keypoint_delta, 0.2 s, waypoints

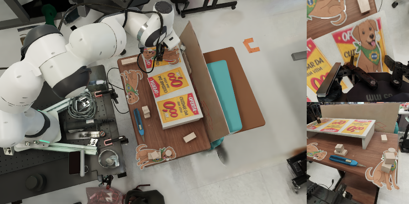R 46 1070 606, 0 100 -1, 9 1 100, 80. Camera 1159, 1 95 30, 100 -1 0

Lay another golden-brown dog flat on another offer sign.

R490480489500501494500499510
